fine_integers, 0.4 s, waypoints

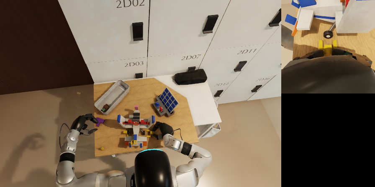R 268 -56 47, 6 75 -65, 99 -10 -2, 14, tips -28 73 129, -27 93 124, -56 43 54. L 282 252 195, 1 -77 -64, 100 1 0, 26, tips 7 67 130, 3 98 132, 43 42 58. Camera -32 39 1115, 47 -3 -88, -7 -100 0
26827,-5607,4662,-18098,-16255,-8087,1432,-2812,7303,12855,-2659,9347,12388,-5607,4261,5361,28207,25225,19504,16917,16971,-7925,2565,681,6725,12972,346,9818,13172,4324,4152,5827

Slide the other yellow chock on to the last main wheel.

26883,-5230,4871,-17943,-16344,-8250,0,-2812,7303,12855,-2661,9353,12390,-5607,4261,5358,28201,25241,19484,16902,16988,-7923,3148,678,6743,12970,342,9802,13168,4324,4152,5824
